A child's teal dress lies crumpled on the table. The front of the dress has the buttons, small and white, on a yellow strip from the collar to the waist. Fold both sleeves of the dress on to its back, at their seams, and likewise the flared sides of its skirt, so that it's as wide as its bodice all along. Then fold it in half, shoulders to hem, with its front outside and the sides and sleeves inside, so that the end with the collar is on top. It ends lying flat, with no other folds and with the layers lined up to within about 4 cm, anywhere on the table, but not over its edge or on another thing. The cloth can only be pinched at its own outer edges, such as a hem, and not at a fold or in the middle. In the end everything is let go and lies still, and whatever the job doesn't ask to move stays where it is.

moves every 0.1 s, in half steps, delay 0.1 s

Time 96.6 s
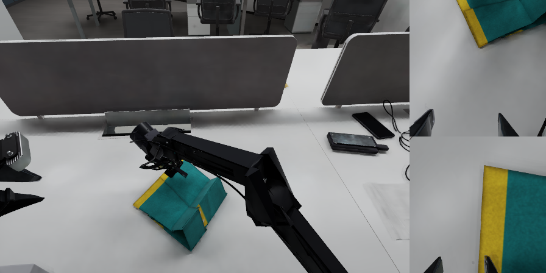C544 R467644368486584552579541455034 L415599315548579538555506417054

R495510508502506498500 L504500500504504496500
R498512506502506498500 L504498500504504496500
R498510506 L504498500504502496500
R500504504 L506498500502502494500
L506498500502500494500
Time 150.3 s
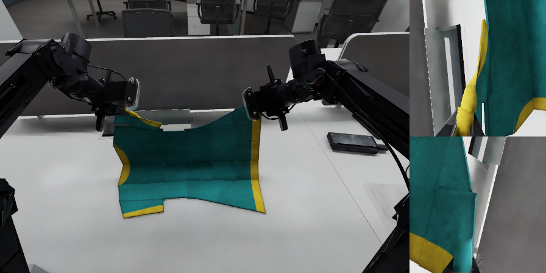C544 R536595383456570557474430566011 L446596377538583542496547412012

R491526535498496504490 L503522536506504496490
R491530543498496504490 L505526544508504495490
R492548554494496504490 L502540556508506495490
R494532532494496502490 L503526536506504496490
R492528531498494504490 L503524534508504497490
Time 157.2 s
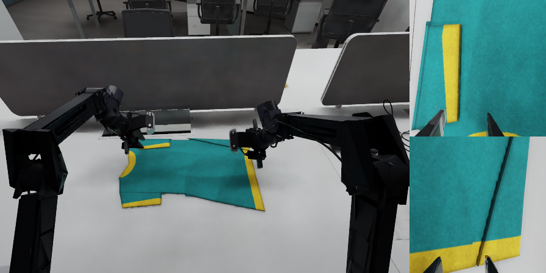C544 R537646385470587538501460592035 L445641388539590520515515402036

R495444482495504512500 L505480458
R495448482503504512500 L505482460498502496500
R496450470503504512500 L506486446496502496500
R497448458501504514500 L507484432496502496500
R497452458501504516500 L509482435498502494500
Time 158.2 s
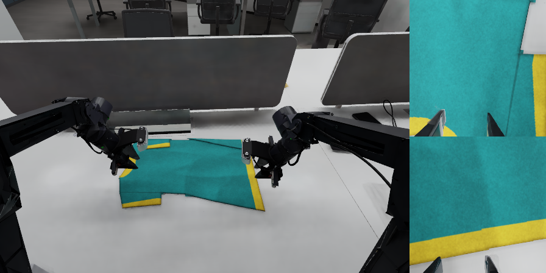C544 R541639354462591513515492599035 L447635360545589510514503401036

R497460460501504514500 L509490435494504496500
R496464480505504512500 L508492454
R495468488507502511500 L507494460496502498500
R495470492509502511500 L505494460498502498500
R494470494509502511500 L505494462498502496500
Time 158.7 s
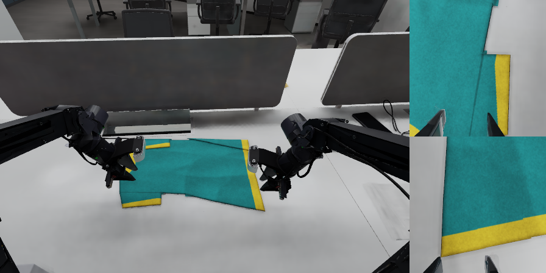C544 R542636341458591506519502598035 L449633348547588506513499401036

R494472500511502511500 L504496470
R494472506513500509500 L504498476498502498500
R491472509513500509500 L502496480
R491474513513500507500 L503498482498502498500
R493474513513500507500 L503498482
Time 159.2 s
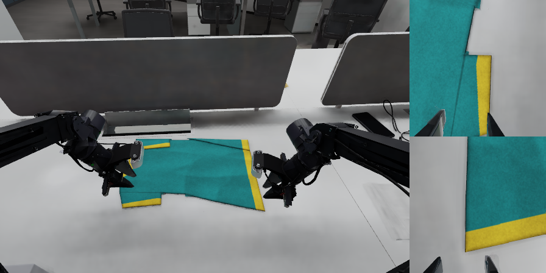C544 R543635335456590503522508597035 L449632342549587504513498401036

R493474513515498507500 L504498480
R493474513515498509500 L504496480498502498500
R492476519515498507500 L503498488
R492478525517498507500 L501500492
R490478529518498505500 L500500494
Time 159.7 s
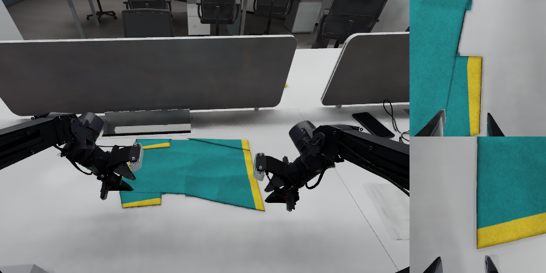C544 R543635332455589501522511597035 L450632339550587503512496401036

R490478531520498506500 L500500496
R491476533520498506500 L500500496
R491476533520498506500 L500500496
R492482525516498505500
R495488516510498503500
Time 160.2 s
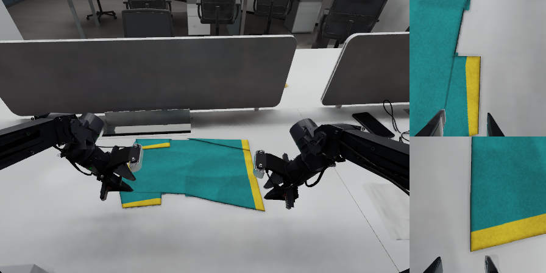C544 R542633334453588505522506597035 L450632339550587503512496401036

R497494508
R500496504
hold
hold
hold
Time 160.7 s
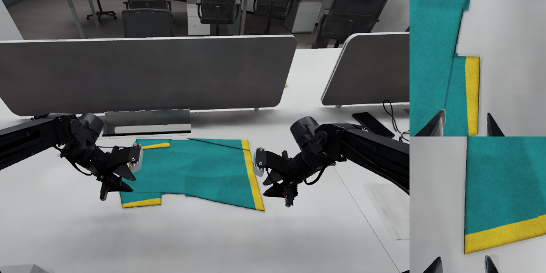C544 R542632335452588507522504598035 L450632339550586503512496401036

R494526502 L508526499
R490556501 L516554497
R490574499 L518568501
R492568501 L515566507
R496544504 L509544509
R496538502 L508536507502496502500
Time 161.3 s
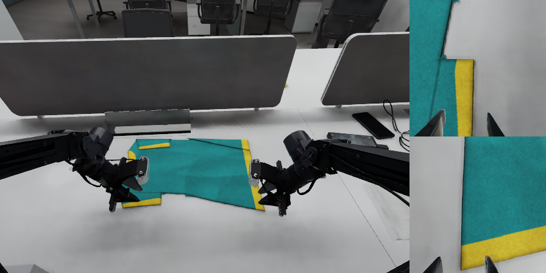C544 R540643335452587507521503598035 L453642337551586502511496401036

R496538500 L508536507
R496540498 L506538504
R498532500 L504532504
R500528500 L500526506
R502526498 L500524506
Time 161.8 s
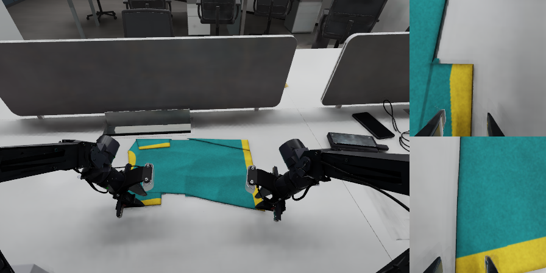C544 R539650336452587508521503598035 L455650337551586502512496401036

R502524496 L498524504
R502522496 L498522504
R502522498 L498522504
R502522498 L498520504
R502516496498502498465 L496514504500498504464
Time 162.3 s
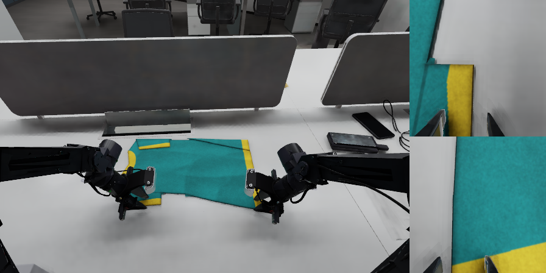C544 R539654336451587508521502598035 L456653337551586503512496401036

R502510494498502498465 L496510504500498504465
R505512492496502496479 L496508504500498502478
R506510496496502496489 L496508504500498502490
R506510496496502496489 L496506502500498502490
R506510496496502496489 L496506502500498502490
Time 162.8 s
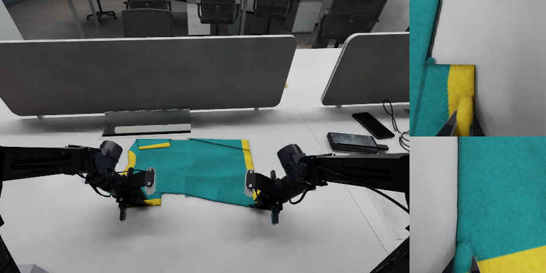C544 R538655336450586509521502598012 L456655337551586503512496401012

R506510496 L498506502
R506510496 L498504502
R506508496 L496504502
R506508496 L496504502
R506508496 L498504502
R504508496 L498504502
R504508496 L496504502
R504506496 L496504502
R504506496
R504506496
R504508496
R504506496
R504506496
R507490487497500492490 L501488488500500504490
R512474477497500488490 L506474478499500508490
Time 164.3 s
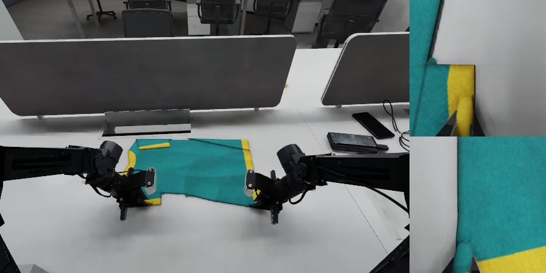C544 R538655336451587508521503598011 L456655338551586503512497401012

R520474451495498490490 L510474451497498508490
R519478439 L522476427
R512488453 L520484447
R510492455500496500490 L520484451
R514492447 L523486440500496496490
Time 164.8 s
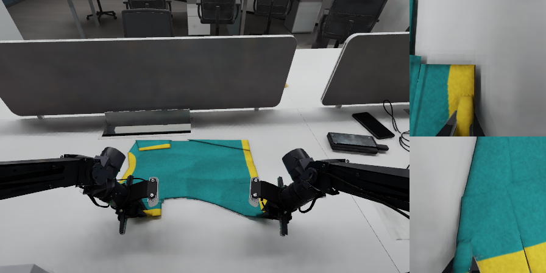C544 R542651326457590506521504598011 L458652327545589503513497401012

R514492449 L523486442
R514492447500496502490 L523486442498496496490
R515492441500494502490 L525488436
R512494449 L523488442
R512494447 L523488442498498496490
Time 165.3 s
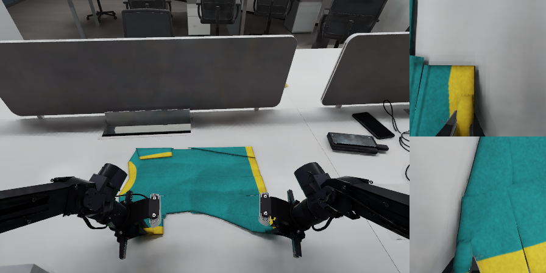C544 R547650313458590506519503598011 L462651313545589505515498401012

R515492441500496502490 L523488434498496496490
R510492447498494502490 L523490442496498496490
R510492453492494503490 L518488451490496495490
R510488455488496503490 L518484451486496495490
R503482464476496504490 L515480461472498496490
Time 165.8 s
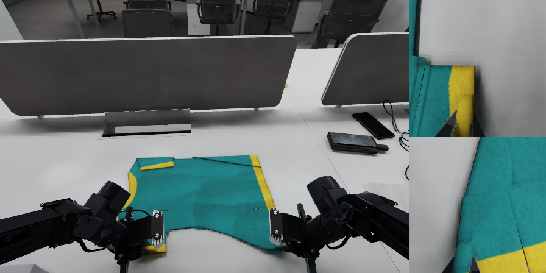C544 R551649303459591503518504598011 L465650301545589505517497402012

R498478480466498503490 L508478475462498495490
R494472498460498505490 L507472488454500492490
R492472501458500505490 L507468490452502492490
R492468505458498503490 L506464496452504492490
R491464509460498503490 L506460498452504492490
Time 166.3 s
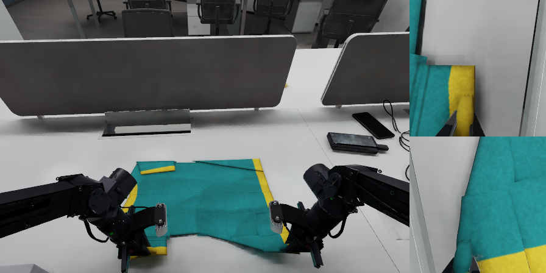C544 R552645301461589477518531593011 L466647300545587481520470407012

R491458517460496501490 L506454506450504492490
R492454521460494499490 L505448510450504492490
R492454527466492497490 L505448518454504494490
R494456532470490496490 L504450522458506495490
R495470542484484497490 L503462534470508496490
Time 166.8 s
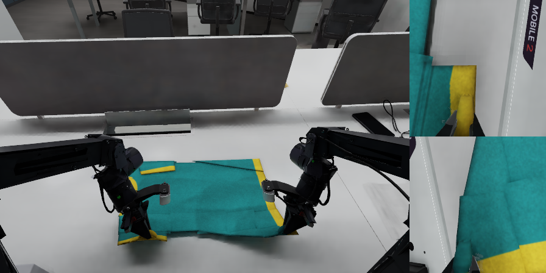C544 R551638310465581452516555582011 L466640308544577453518442420012

R496484552494478498490 L505474542478510494490
R496504550498478500490 L503492540486510495490
R497518542496482502490 L499506534490510495490
R498526530492486505490 L500514526492508495490
R496528524492488505490 L500516520492506493490
